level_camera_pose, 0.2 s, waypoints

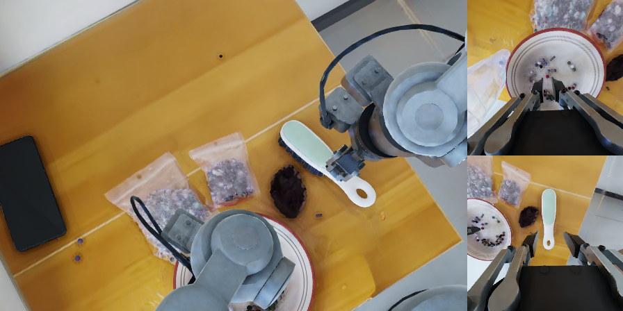R 156 1029 298, -11 99 11, 70 0 72, 53. L -4 1102 131, 0 100 0, 57 0 82, 16. Camera 1139, 0 96 28, 100 0 0
R539757325489599511570500572053 L499776283500600500557500582016

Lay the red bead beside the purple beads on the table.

R539757325489599511570500572054 L499777283500600500557500582016
